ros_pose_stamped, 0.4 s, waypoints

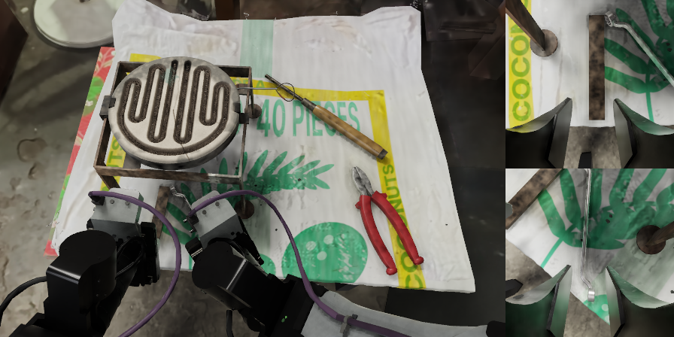R 223 51 43, 69 44 -58, 55 -83 3, 36. L 231 180 51, 80 -10 -59, -12 -99 0, 45. Camera 73 8 646, 44 -3 -90, -2 -100 2
right_pose: {position: {x: 0.2227, y: 0.0513, z: 0.0432}, orientation: {x: -0.849, y: -0.261, z: -0.443, w: 0.121}}
right_gripper: {position: 0.0360}
left_pose: {position: {x: 0.2310, y: 0.1799, z: 0.0508}, orientation: {x: 0.889, y: -0.053, z: 0.454, w: 0.027}}
left_gripper: {position: 0.0448}

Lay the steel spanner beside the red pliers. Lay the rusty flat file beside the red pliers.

right_pose: {position: {x: 0.2324, y: 0.0623, z: 0.0448}, orientation: {x: -0.840, y: -0.238, z: -0.469, w: 0.132}}
right_gripper: {position: 0.0353}
left_pose: {position: {x: 0.2445, y: 0.1740, z: 0.0490}, orientation: {x: 0.878, y: -0.030, z: 0.478, w: 0.024}}
left_gripper: {position: 0.0437}
